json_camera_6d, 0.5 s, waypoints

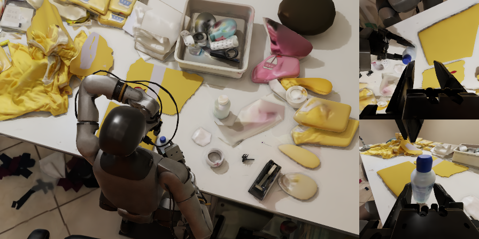R -57 93 1605, -48 -64 60, 87 -45 21, 43. L -96 39 1543, -1 45 89, -81 -52 26, 37. Camera 1559, 0 -44 -90
{"right": {"position": [-0.057, 0.093, 1.605], "rotation": [-0.142, -0.623, -0.769, 0.866, -0.454, 0.208], "gripper": 0.043}, "left": {"position": [-0.096, 0.039, 1.543], "rotation": [-0.584, 0.720, -0.373, -0.811, -0.524, 0.259], "gripper": 0.037}}

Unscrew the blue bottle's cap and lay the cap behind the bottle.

{"right": {"position": [-0.073, 0.106, 1.629], "rotation": [-0.134, -0.632, -0.764, 0.853, -0.465, 0.235], "gripper": 0.028}, "left": {"position": [-0.075, 0.067, 1.548], "rotation": [-0.843, 0.480, -0.244, -0.538, -0.759, 0.367], "gripper": 0.037}}
